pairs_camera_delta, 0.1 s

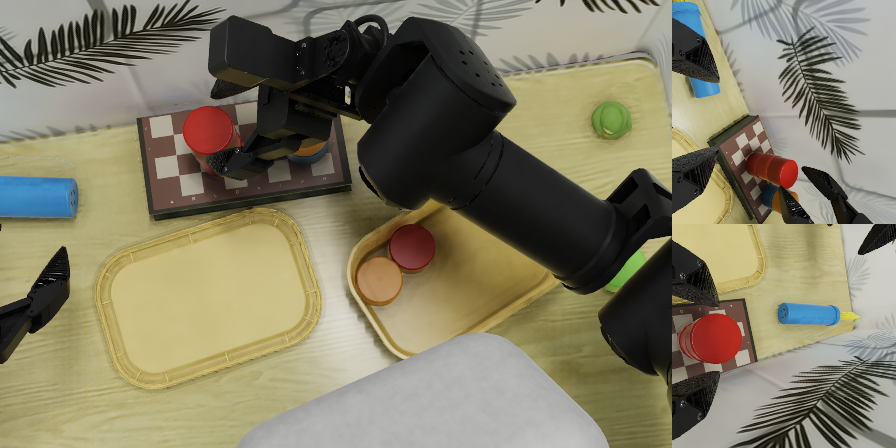R -129 -102 1003, -66 12 74, 5 -98 20, 65. L -303 17 938, 27 -63 73, 94 33 -7, 65. Camera 1119, 0 -20 -98

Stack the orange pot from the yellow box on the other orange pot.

R: position x=-1 y=-7 z=-29 rotation rx=+0.3 ry=-0.4 rz=-0.1 grip=+1 | L: position x=+0 y=+0 z=+0 grip=+1
